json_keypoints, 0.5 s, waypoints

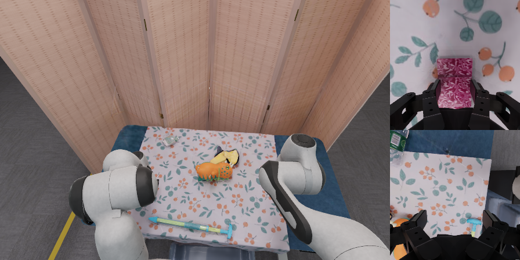R 331 -254 301, -2 0 -100, -100 3 2, 85. L 454 352 27, -1 0 -100, -7 100 0, 46. Camera -67 51 1134, 66 4 -75, 3 -100 -2
{"right": {"points": [332.6, -254.6, 421.0, 383.2, -255.8, 300.2, 278.3, -253.2, 301.8]}, "left": {"points": [454.4, 351.4, 147.4, 451.5, 384.7, 27.5, 455.8, 318.8, 27.3]}}

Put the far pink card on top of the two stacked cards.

{"left": {"points": [490.3, 352.2, 162.6, 487.5, 397.0, 42.8, 491.6, 308.0, 42.5]}}
